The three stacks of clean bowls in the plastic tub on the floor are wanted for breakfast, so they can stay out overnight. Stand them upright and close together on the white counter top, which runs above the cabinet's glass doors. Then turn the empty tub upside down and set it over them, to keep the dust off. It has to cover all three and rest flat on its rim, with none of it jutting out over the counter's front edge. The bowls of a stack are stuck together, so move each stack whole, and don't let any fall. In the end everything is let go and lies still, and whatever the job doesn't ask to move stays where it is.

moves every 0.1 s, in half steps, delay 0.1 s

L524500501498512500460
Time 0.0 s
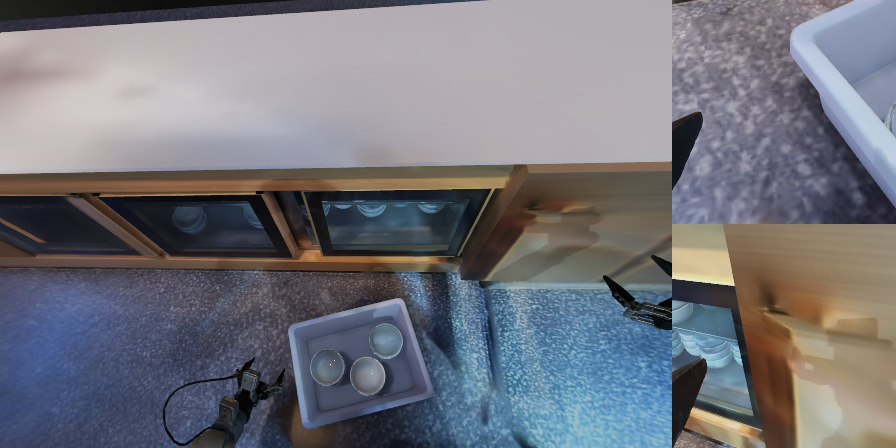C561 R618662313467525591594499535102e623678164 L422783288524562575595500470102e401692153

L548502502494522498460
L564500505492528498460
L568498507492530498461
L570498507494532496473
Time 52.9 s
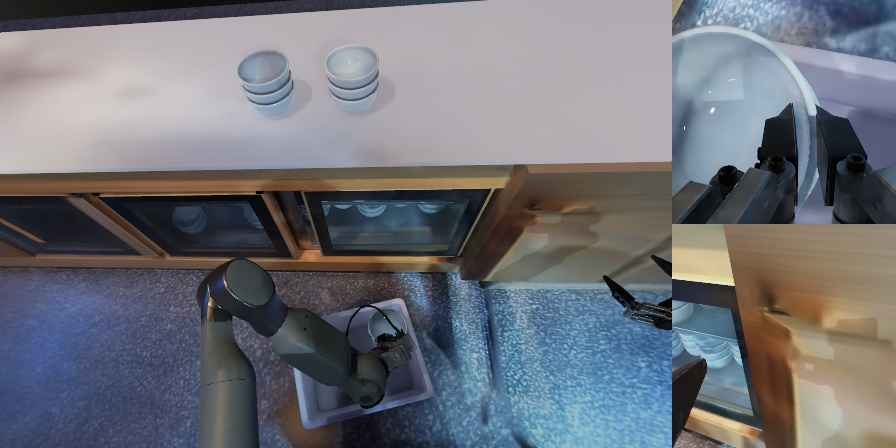C561 R618662313467525591594499535102e623678164 L520770301533584543544526414009e433648300

L479388523500514498491
L481380527500514498491
L479380529502512498491
L479380529504508498491
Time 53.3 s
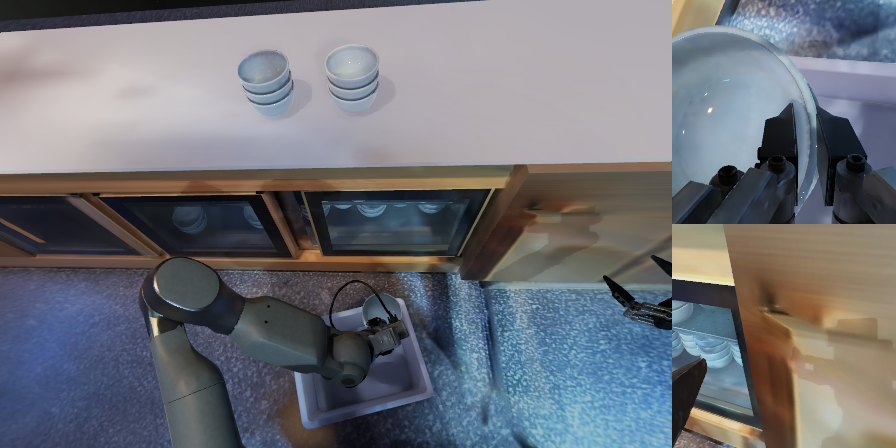C561 R618662313467525591594499535102e623678164 L515749306538584538535525410009e417630293

L477380527502506498491
L479380527502506498491
L479378531e458408420
L479378531e470406415
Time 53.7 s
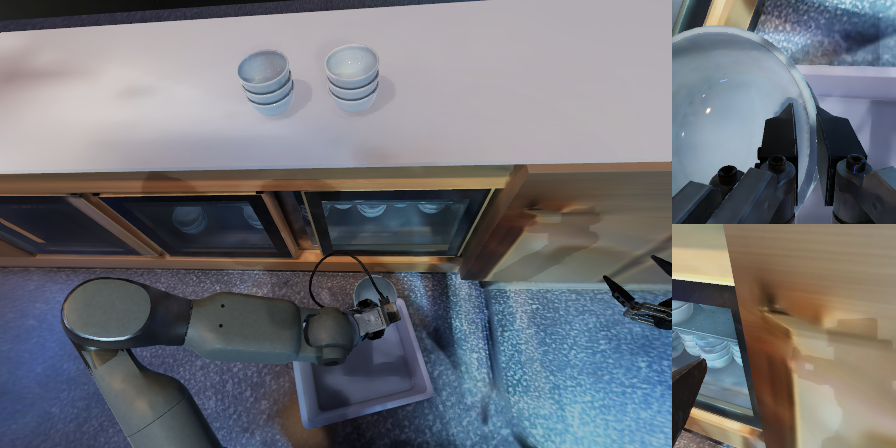C561 R618662313467525591594499535102e623678164 L510726310540584536531525408009e404614280

L473380533504502500491
L472380535
L476378537e480436413
L480376535e494432412
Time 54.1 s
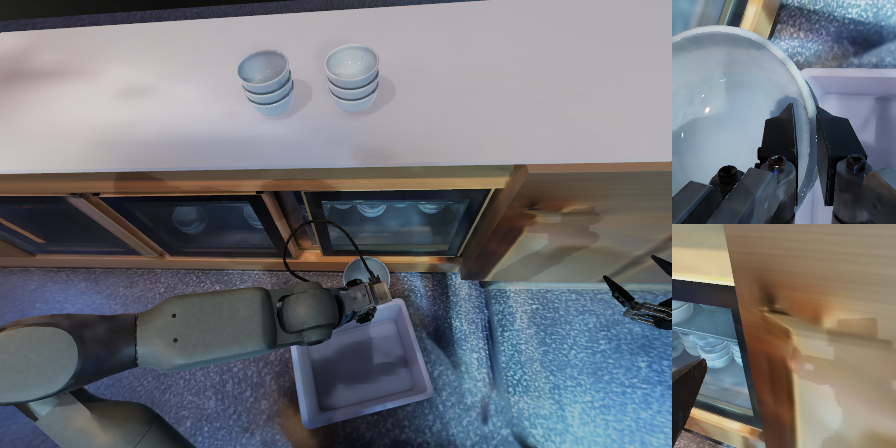C561 R618662313467525591594499535102e623678164 L505704314540585535529524407009e397600264

L474376537
L472376539
L476376539e501462432
L478374537e513454433
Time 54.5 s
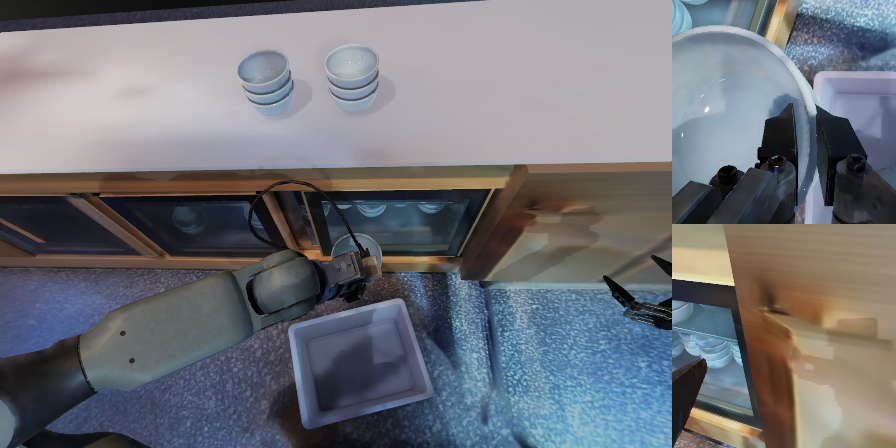C561 R618662313467525591594499535102e623678164 L500681319540585535529525407009e395591249

L472376539
L470378543
L474378541e532460453
L472378547e542456458
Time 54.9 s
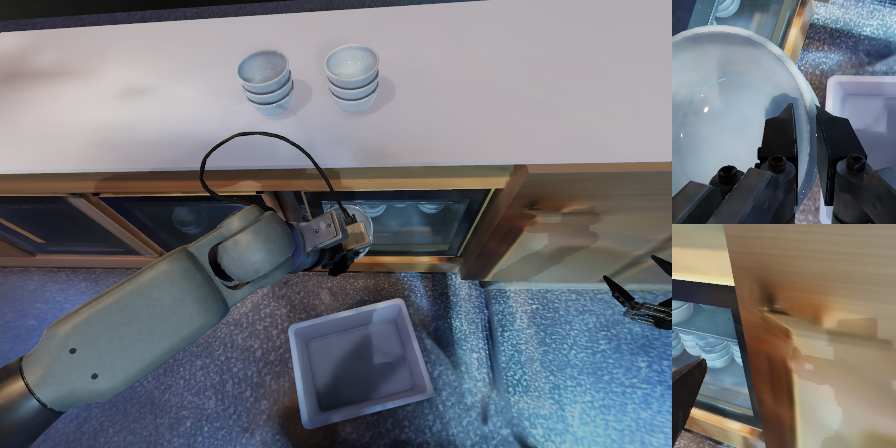C561 R618662313467525591594499535102e623678164 L495658324541584535529525407009e397584239

L470376551
L469384563
L469388569
L473414575e564468509
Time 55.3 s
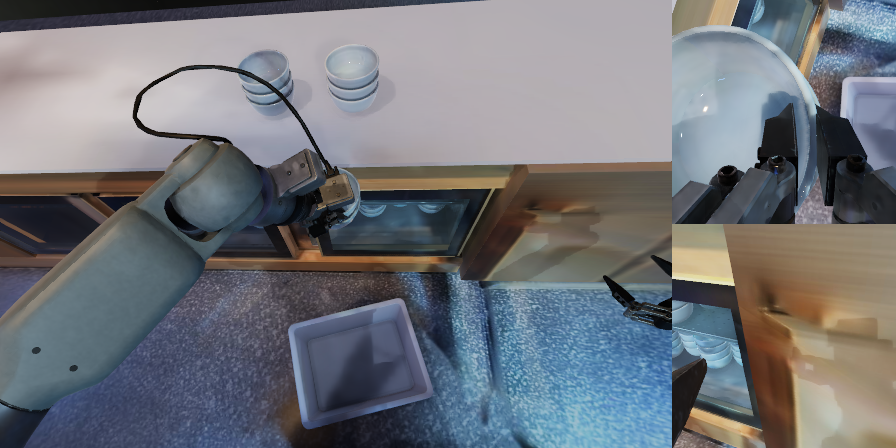C561 R618662313467525591594499535102e623678164 L490637333540584536529525408009e405578235

L477438577e571468515
L475464577502498500491
L478472579
L482484579500502500491
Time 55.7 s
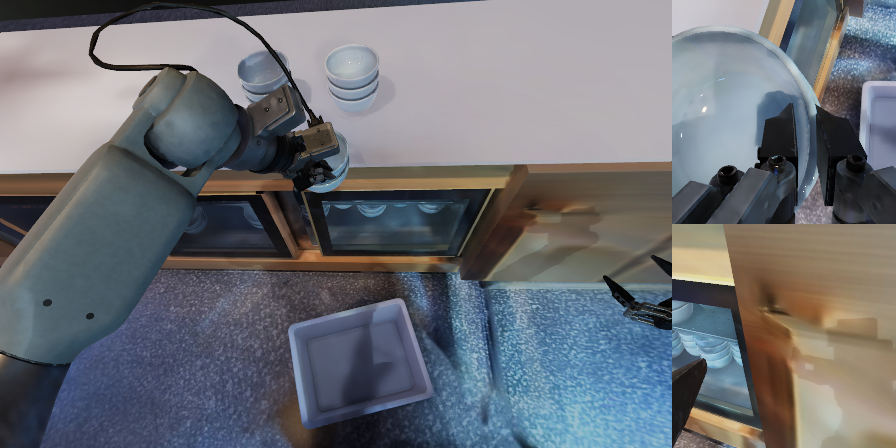C561 R618662313467525591594499535102e623678164 L486627345541584536529526408009e415573238

L484486579e546502554
L482490581e544506554
L480490579502500500491
L480496579
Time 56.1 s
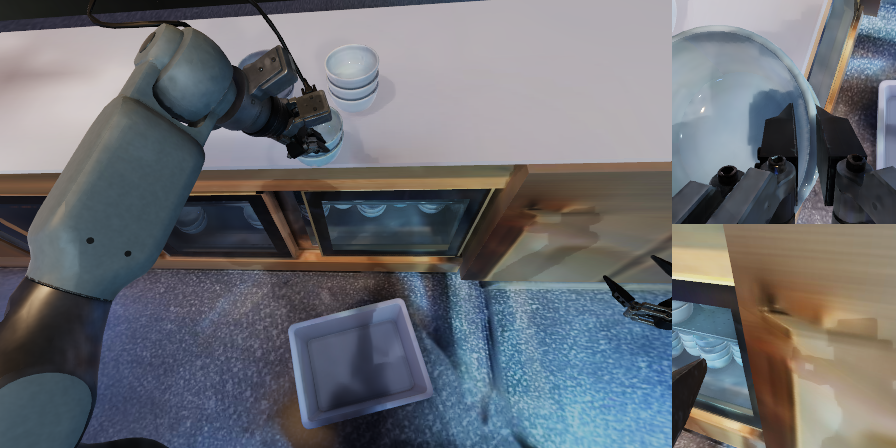C561 R618662313467525591594499535102e623678164 L483625361541584535527525407009e423575250

L483498575502502498491
L490498548
L490500542
L494502540
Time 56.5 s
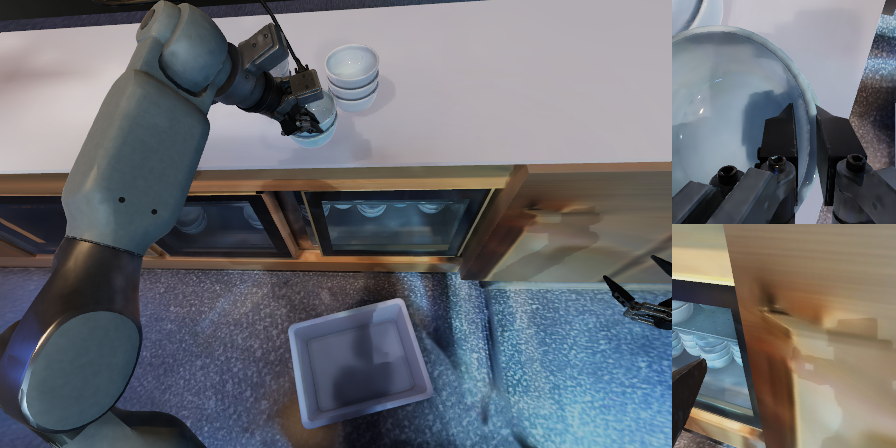C561 R618662313467525591594499535102e623678164 L480626372542584535526525407009e427579260

L492508540
L493504530
L495506522
L497508518
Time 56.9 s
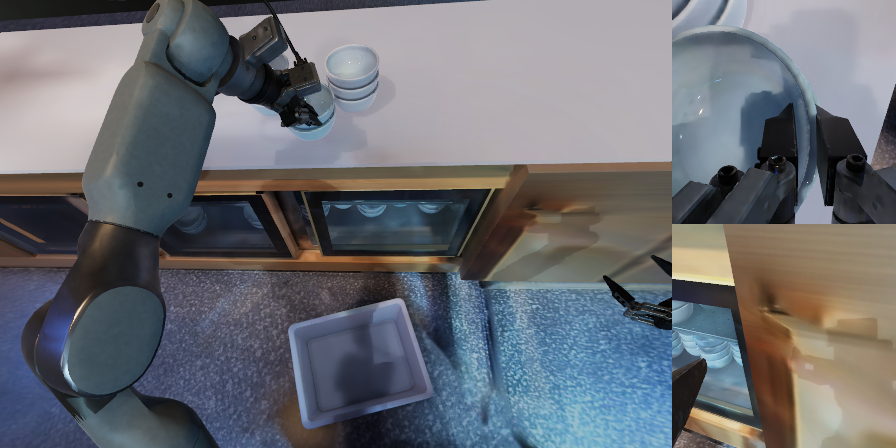C561 R618662313467525591594499535102e623678164 L479627379542584535526525407009e429583267

L499510514e495514516
L499506512e493514514
L502504510500502498491
L499504512
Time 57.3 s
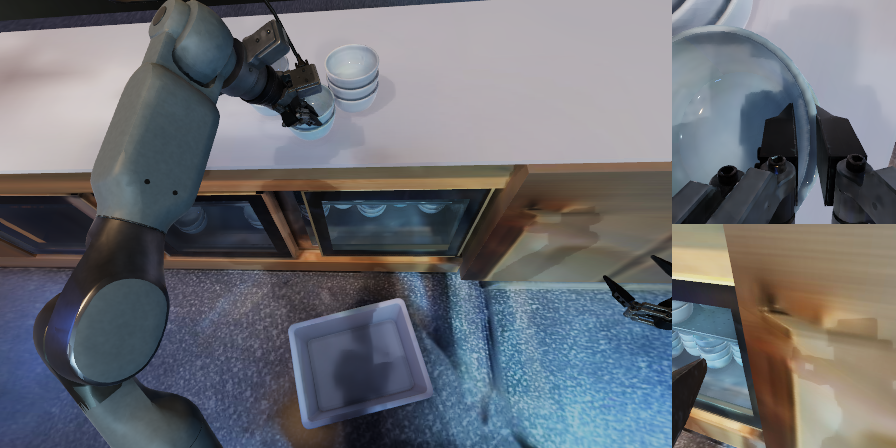C561 R618662313467525591594499535102e623678164 L479630381542584534525526407009e429585269

L499506512
L500504506
hold
hold
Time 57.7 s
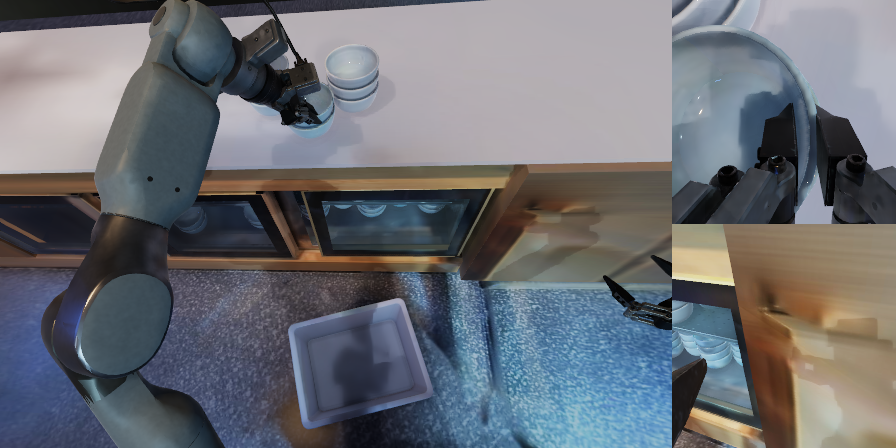C561 R618662313467525591594499535102e623678164 L479630383542584535525526407009e429587271

hold
L500502500500500500525
L500500500500500500525
L500498498500502500521
L498496496500502500507
L487468489
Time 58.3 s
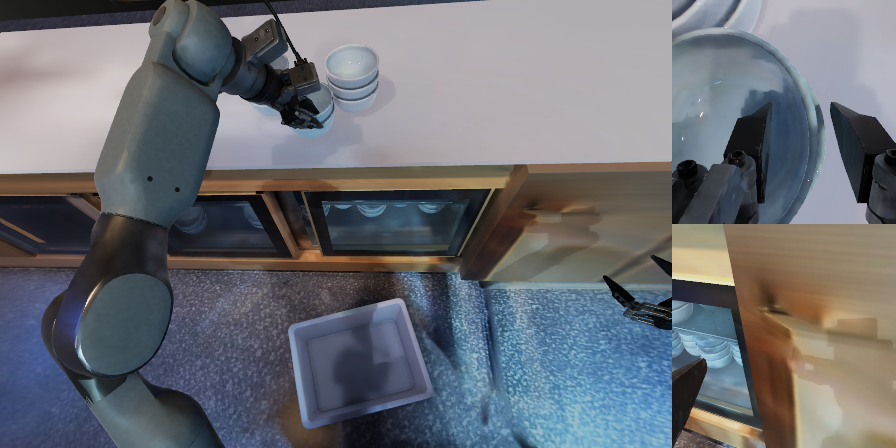C561 R618662313467525591594499535102e623678164 L479630383542584535525526407032e429587271

L479442481
L471440469502498498500
L466458453500498496500
L463494442498500496500
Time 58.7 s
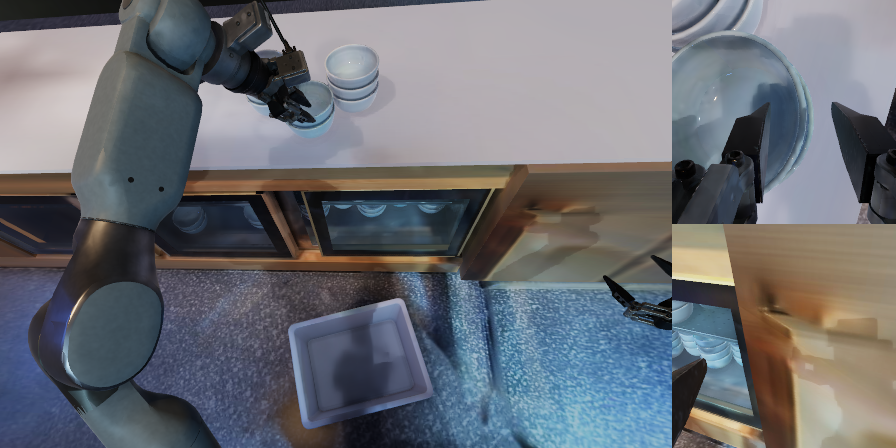C561 R618662313467525591594499535102e623678164 L475621378543583535525526407033e427584267

L467518437498500496500
L473536435498502494500e421492435
L479540435500502492500e421500437
L483544437502500492500
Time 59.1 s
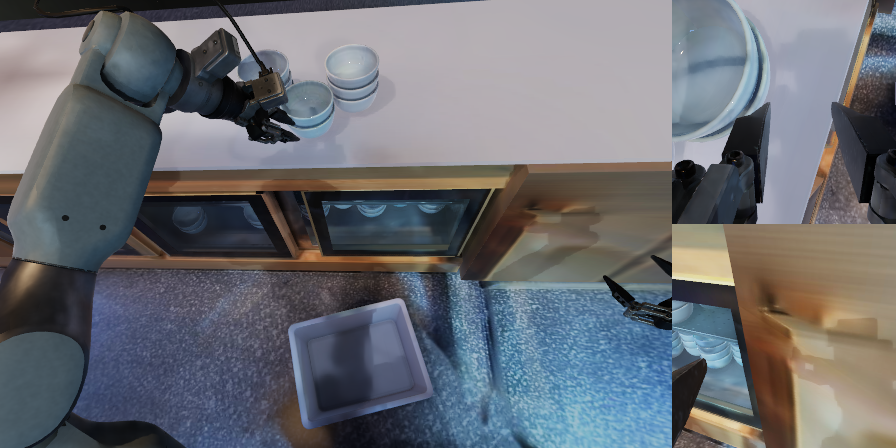C561 R618662313467525591594499535102e623678164 L469623369546582536526526407033e416581256

L485548437502500492500
L481554441502500490500
L481556443503498488500
L485556445507498488500
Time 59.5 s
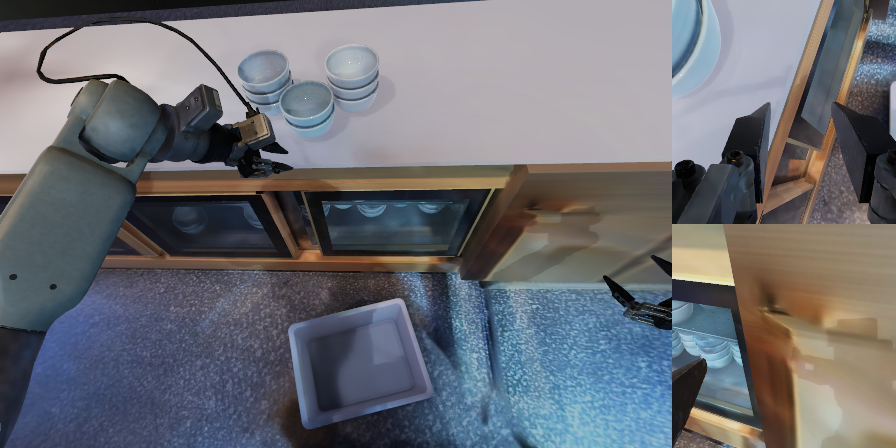C561 R618662313467525591594499535102e623678164 L464631358550577539529527408033e401584244

L489558444507498486500
L490562448509498484500
L490564450511496483500
L492564452511496483500
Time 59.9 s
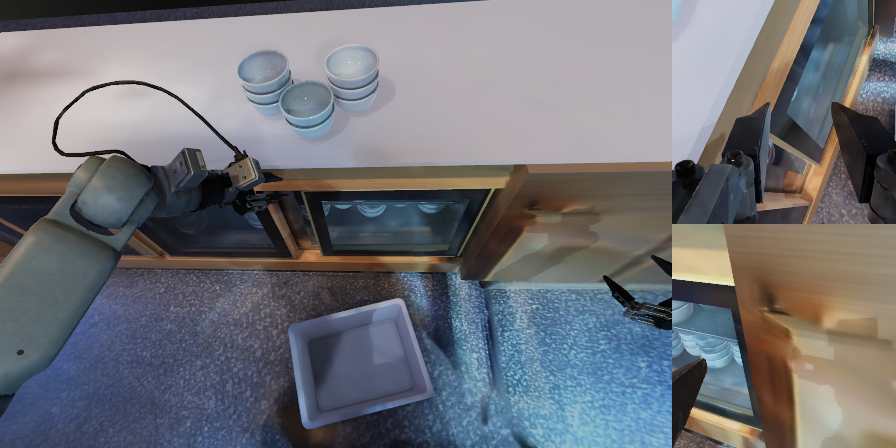C561 R618662313467525591594499535102e623678164 L460643349557567548536532412033e382596230

L496564452511498483500
L498566458511496483500
L500568458511496483500
L502570460511498483500
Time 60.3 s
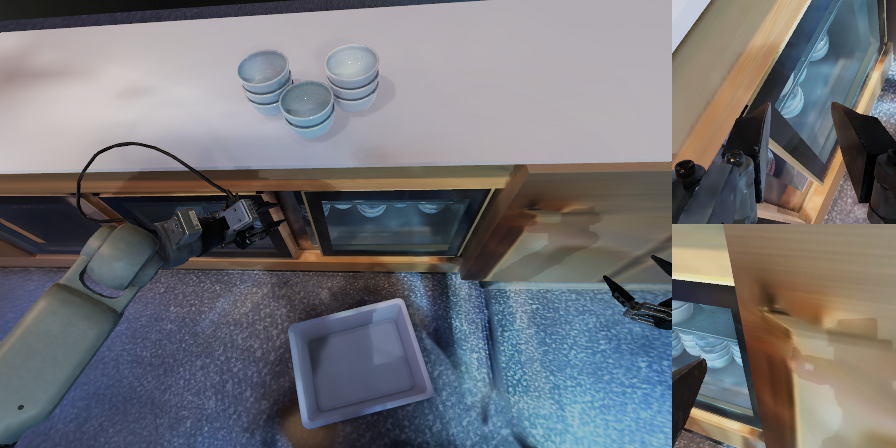C561 R618662313467525591594499535102e623678164 L457655342562555557543536418033e369616220

L504570464509498484500
L509568468505498486500
L509568470505498488500
L501574474502496492500
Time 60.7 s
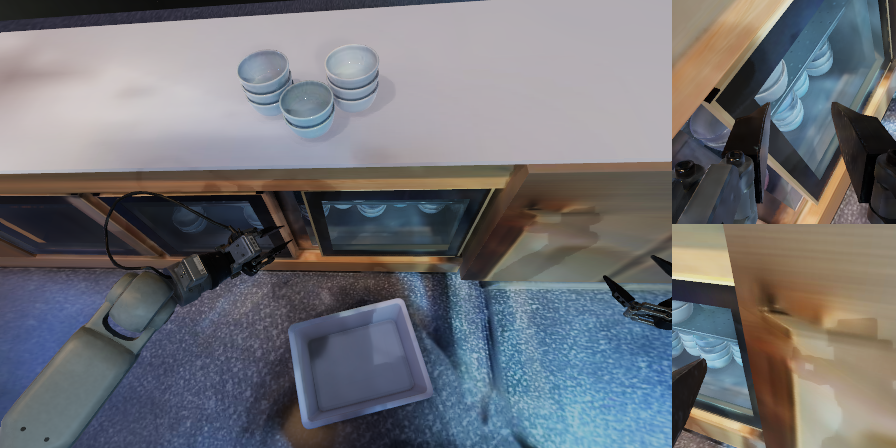C561 R618662313467525591594499535102e623678164 L457667337565543562549538422033e362634213

L501582474496496494500
L505578478494498496500
L507580482492500498500
L511578485490500502500
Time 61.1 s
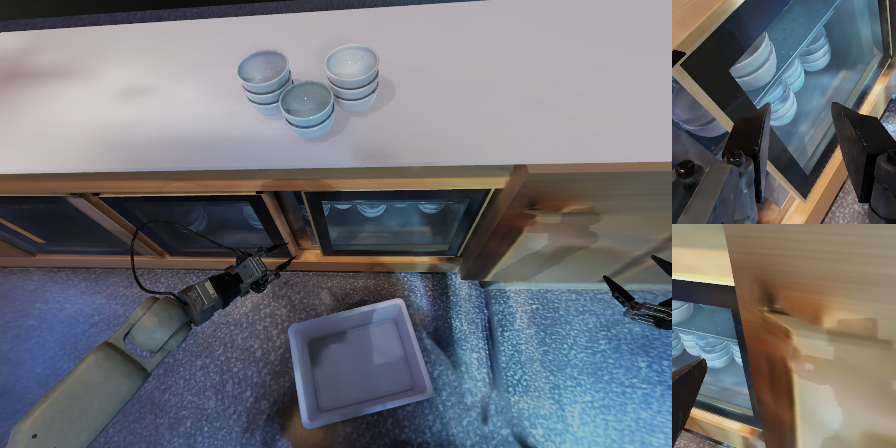C561 R618662313467525591594499535102e623678164 L457681334565541564553536423033e363630210

L513578485488502503500
L515576487486502505500
L514576491484502507500
L516570495484504509500
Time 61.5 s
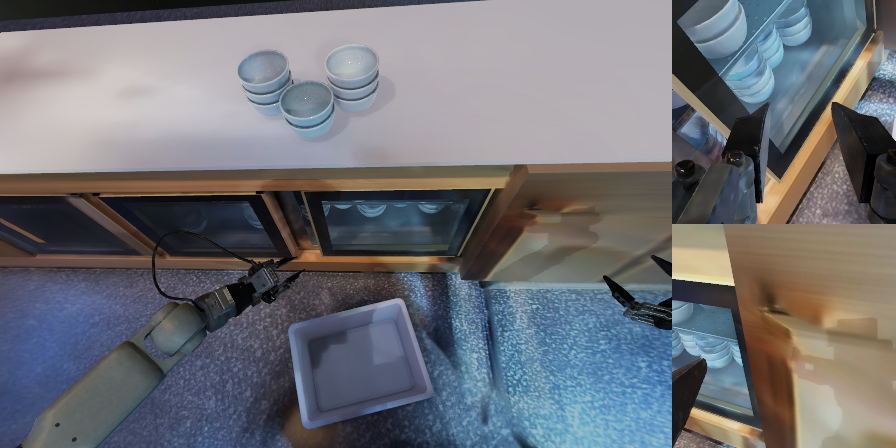C561 R618662313467525591594499535102e623678164 L459695331564547560551532420033e362634214

L514568495482504509500
L516566497482504509500
L518566499482506511500
L520566501480506511500
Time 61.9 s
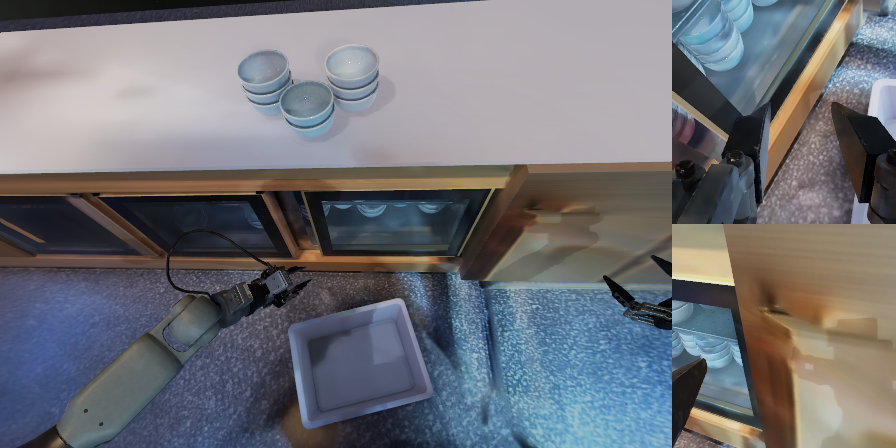C561 R618662313467525591594499535102e623678164 L462711330561560551546526415033e361653221

L518562503480506509500
L518562503482508509500
L518566503480510511500
L520568501480510511500
